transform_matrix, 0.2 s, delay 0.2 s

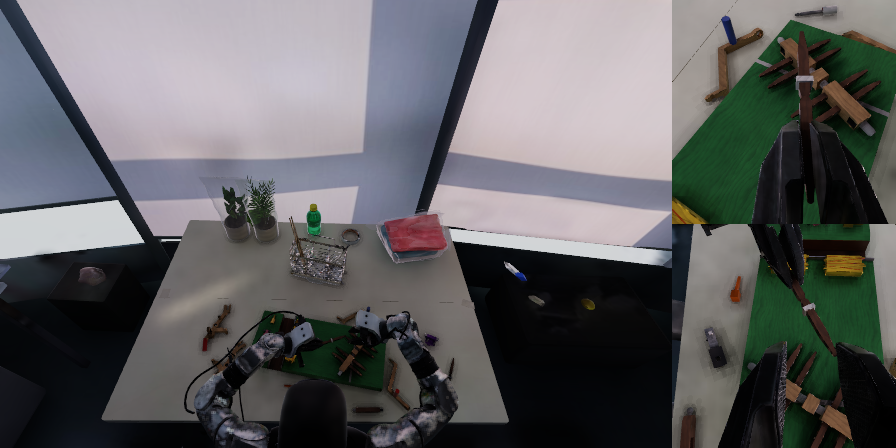R 296 -83 175, 9 79 -61, 99 -11 1, 27. L 293 9 128, 29 -82 -50, -94 -33 -1, 6. Camera -104 -17 1073, 69 -1 -73, 2 -100 3
right matrix: 0.061 0.994 0.090 0.296 0.608 -0.108 0.787 -0.083 0.792 0.007 -0.611 0.175; gripper: 0.027
left matrix: 0.161 -0.943 0.292 0.293 -0.472 -0.334 -0.816 0.009 0.867 -0.007 -0.498 0.128; gripper: 0.006

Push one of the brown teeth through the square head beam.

right matrix: 0.066 0.994 0.091 0.296 0.602 -0.113 0.791 -0.084 0.796 0.003 -0.605 0.174; gripper: 0.026
left matrix: 0.016 -0.998 0.053 0.304 -0.500 -0.054 -0.864 0.010 0.866 -0.012 -0.500 0.146; gripper: 0.000
